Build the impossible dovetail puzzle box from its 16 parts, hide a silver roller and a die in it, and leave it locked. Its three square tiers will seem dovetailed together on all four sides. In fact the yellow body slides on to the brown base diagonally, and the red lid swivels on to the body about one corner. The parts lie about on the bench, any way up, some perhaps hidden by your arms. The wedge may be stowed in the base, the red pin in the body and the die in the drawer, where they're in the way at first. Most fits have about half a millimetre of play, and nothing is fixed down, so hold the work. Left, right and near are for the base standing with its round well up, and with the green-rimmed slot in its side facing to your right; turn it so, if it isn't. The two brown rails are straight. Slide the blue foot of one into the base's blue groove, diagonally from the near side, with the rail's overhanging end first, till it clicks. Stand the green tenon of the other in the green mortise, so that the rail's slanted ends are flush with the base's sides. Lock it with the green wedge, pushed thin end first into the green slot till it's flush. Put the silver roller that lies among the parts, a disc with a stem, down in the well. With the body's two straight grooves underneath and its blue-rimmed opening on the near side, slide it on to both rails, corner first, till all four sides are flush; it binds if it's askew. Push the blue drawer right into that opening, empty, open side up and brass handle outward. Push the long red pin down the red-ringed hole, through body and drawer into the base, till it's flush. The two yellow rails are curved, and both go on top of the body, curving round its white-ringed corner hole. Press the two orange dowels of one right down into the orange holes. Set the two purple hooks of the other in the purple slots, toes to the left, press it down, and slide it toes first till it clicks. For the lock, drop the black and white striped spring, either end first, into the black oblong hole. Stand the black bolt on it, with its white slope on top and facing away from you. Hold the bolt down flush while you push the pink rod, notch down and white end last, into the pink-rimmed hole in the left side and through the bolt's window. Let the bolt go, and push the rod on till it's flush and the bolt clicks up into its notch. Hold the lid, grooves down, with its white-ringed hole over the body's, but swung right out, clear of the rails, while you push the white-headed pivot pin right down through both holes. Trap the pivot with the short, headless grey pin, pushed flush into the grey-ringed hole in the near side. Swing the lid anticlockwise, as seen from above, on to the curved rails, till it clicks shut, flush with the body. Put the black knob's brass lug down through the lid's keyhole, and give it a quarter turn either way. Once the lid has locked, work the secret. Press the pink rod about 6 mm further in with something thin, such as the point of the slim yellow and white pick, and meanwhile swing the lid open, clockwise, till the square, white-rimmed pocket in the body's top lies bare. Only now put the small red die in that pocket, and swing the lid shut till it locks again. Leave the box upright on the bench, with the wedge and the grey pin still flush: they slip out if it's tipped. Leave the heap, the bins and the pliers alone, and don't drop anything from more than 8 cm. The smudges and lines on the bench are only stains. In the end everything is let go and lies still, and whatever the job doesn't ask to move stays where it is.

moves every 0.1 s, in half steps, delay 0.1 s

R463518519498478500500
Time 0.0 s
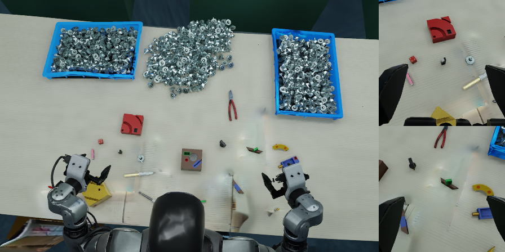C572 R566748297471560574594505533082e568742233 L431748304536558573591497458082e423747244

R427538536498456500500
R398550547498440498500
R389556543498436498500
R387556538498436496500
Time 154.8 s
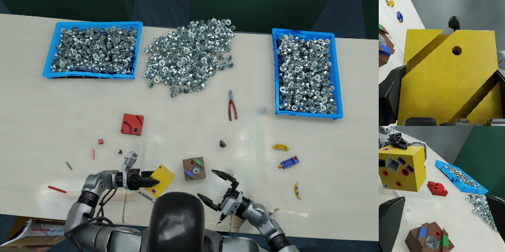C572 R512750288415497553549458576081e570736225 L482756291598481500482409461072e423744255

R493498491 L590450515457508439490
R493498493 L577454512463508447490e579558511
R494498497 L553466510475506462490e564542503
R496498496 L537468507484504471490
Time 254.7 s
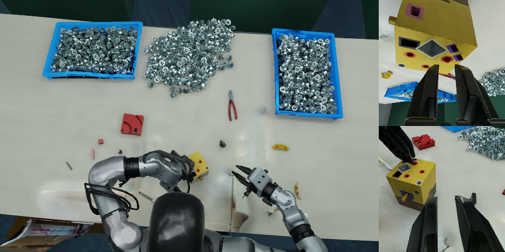C572 R536755298427534559563500578016e577716230 L502764307531587538423499564016e442722288

hold
L502482498496500496500
L502466500491498493500
L504466498472492476500
L506478498455486462500
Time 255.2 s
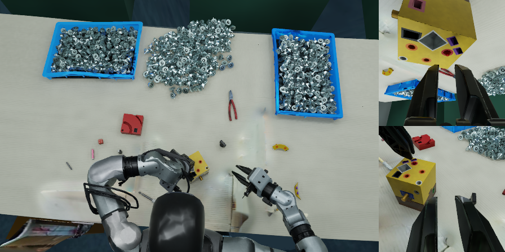C572 R536755298427534559563500578016e577716230 L502761307534587536423504563016e442720288

L504486500452486460484
L506488499459488463484
L506490499470492472495
L504492498476494480500
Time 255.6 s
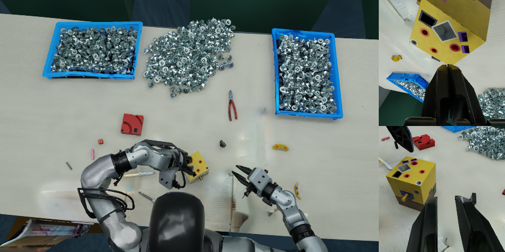C572 R536755298427534559563500578016e577716230 L502760307549585517422534552000e438720286

L504492498487496487500
L502492498491498491500
L502494500496498494500
L502496500
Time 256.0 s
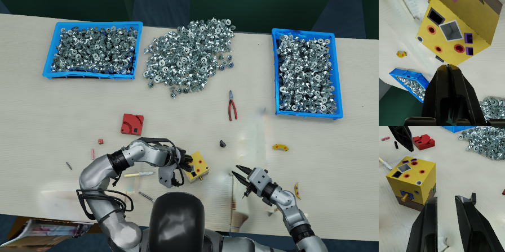C572 R536755298427534559563500578016e577716230 L502759307555583512423544547000e437721285

L502496498
L502496498
L502496500
L500496500
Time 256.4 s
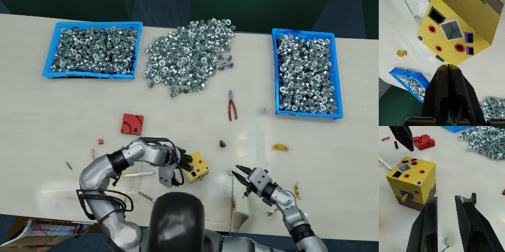C572 R536755298427534559563500578016e577716230 L503759307555583512423545546000e437721285

L500496500
L502496500
L502496500
L502496500
L502496498
L502496498
L502496498
L502496500
L500496500
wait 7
L502504498
L502508498
L502508498
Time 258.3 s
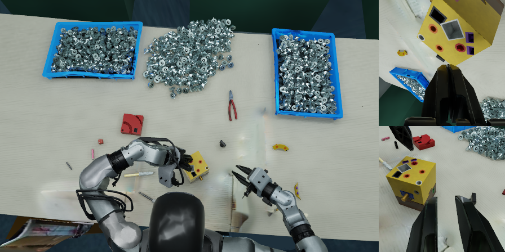C572 R536755298427534559563500578016e577716230 L502759307555582511423545545000e436721285

L502510500
L502512500
L502512500
L502514500
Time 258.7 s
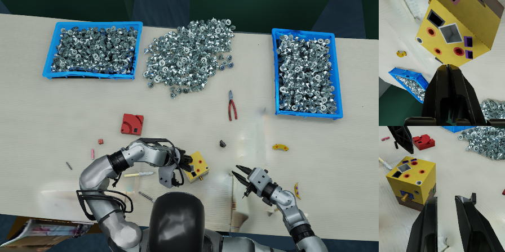C572 R536755298427534559563500578016e577716230 L503761307556582511423546545000e436722285

L502514500
L500514500
L500514500
L500516500
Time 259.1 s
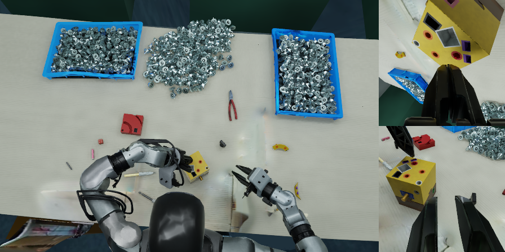C572 R536755298427534559563500578016e577716230 L503762307556582511424546545000e436723285

L502514500
L500514500
L500516502
L500516500
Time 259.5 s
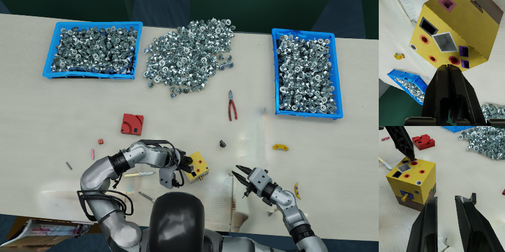C572 R536755298427534559563500578016e577716230 L503764307556582511424546545000e436724285

L500510502
L500506500
hold
hold
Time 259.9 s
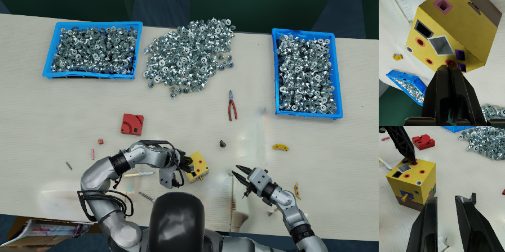C572 R536755298427534559563500578016e577716230 L503766307556582511423546545000e436725285

hold
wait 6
L500504500
hold
hold
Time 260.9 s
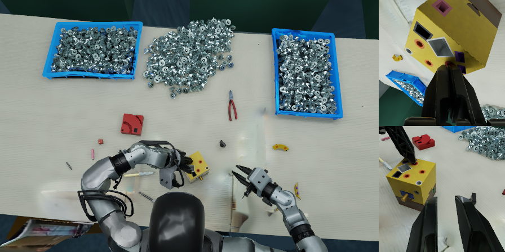C572 R536755298427534559563500578016e577716230 L503766307556582511424545546000e437725285

hold
L500510500
L500512500
L498512500
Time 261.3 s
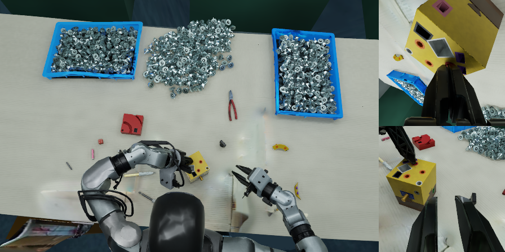C572 R536755298427534559563500578016e577716230 L503766307556582511424546546000e437725285

L496510498
L496510498
L496510498
L496510498
L496510496
L500500500500500500500
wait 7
R531518515502502474519 L498484496494494495500
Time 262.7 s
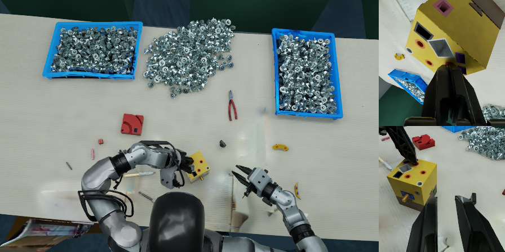C572 R536755298427534559563500578016e577715231 L504766307557581512425547546000e436725285

R563536529502504448519 L498466494487490489500
R590550541502504430511 L497460490470476474500
R596552542504504425500 L499460486459468463500
R600556538502506426500 L493462489450458456500
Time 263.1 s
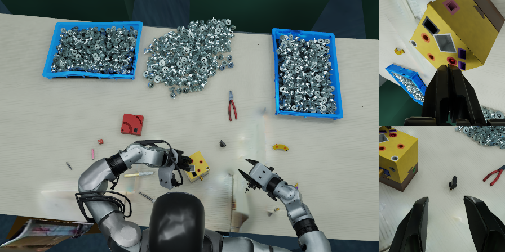C572 R545759304439552561561481577034e577713234 L502764306561579509424556533000e434725283

R601560534500506424500 L491460493450456454500
R603560533499506422500 L486460497450456456500
R605560533499506422500 L484460499452456456500
R605562531499508422500 L476462504452454458500
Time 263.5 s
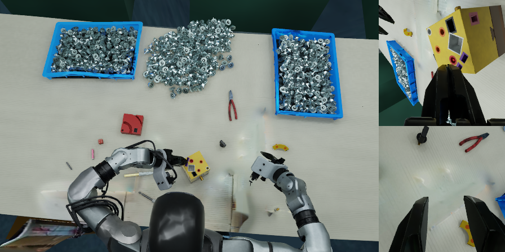C572 R562769312471572563545452575034e577715240 L498759305578563506438578488000e426726275

R607558531501506422500 L470464507450452458500
R607556533501506420500 L465466511450452460500
R609552533501506420500 L461470511448452460500e472492454
R576534520499506444500 L457472512449450462500e474488454
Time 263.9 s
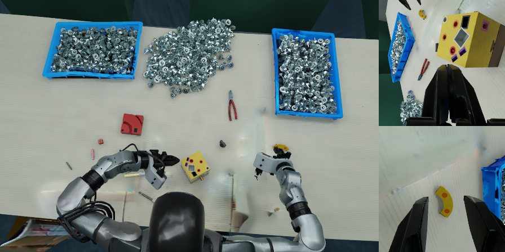C572 R576777317501576565526438574034e576721244 L492757305586550512461579453000e421725268

R547514504499502470500 L453472512451450462500
R520500500499500488500 L449472512453450464500
R508494505 L449478508451450464500
R506494505 L446482505447450464500
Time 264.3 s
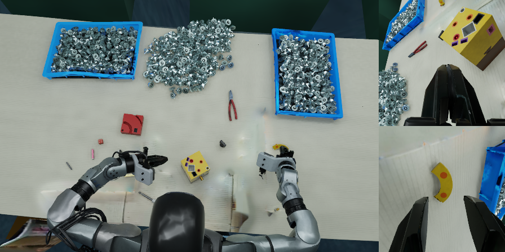C572 R583781318515576564516435574034e575725247 L482756306589539525494563423000e417721260

R504494504 L446488501445452466500
R504494506 L446490497445452466500
R504494506 L445492493445452466500
R504494506 L453492490451456470500
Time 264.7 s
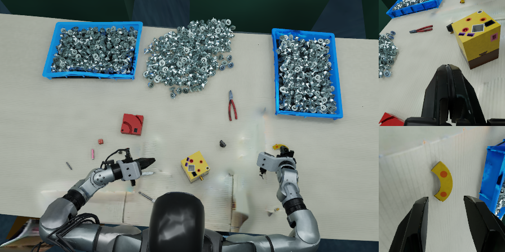C572 R583781318515576563516435574034e575725247 L472755305586534538527533410000e416714255

R502494506 L461492491458464475500
R502494506 L473494492468474481500
R502492506 L480498496477480486500
R502492506 L486500497485488491500
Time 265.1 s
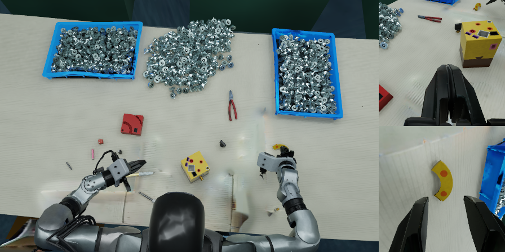C572 R583781318515576563516435574034e575725247 L466754304582532547547507412000e416708253

R501492506 L490500497490492497500
R502492506 L492500499494494499500
R502494506 L494502499
R502494506 L496502498
